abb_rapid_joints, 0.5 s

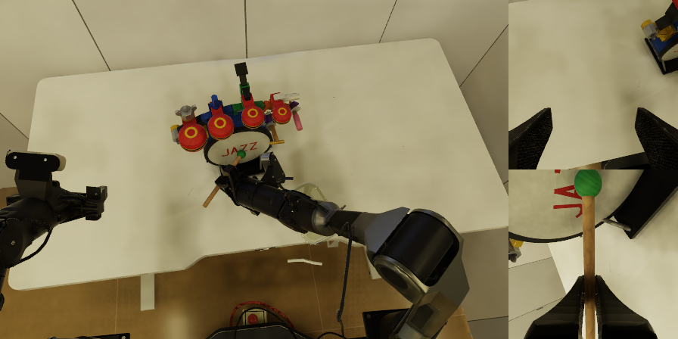R joints 43 108 -50 -17 -22 102, 332 35 92, 54 66 -53, -37 -37 -85, 9. L joints -8 54 -55 0 55 0, 260 277 263, 61 -8 -79, -14 -99 -1, 80. Camera -7 -15 868, 43 -3 -90, -7 -100 -1
T_ROB_R: MoveAbsJ [42.8,108.0,-49.9,-17.1,-21.7,102.4], vmax, fine, tool0;
T_ROB_R: g_MoveTo 9.2;
T_ROB_L: MoveAbsJ [-7.6,54.5,-55.1,-0.4,55.2,0.5], vmax, fine, tool0;
T_ROB_L: g_MoveTo 79.8;

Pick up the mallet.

T_ROB_R: MoveAbsJ [45.9,104.4,-43.5,-8.6,-24.3,95.8], vmax, fine, tool0;
T_ROB_R: g_MoveTo 0.0;
T_ROB_L: g_MoveTo 80.4;
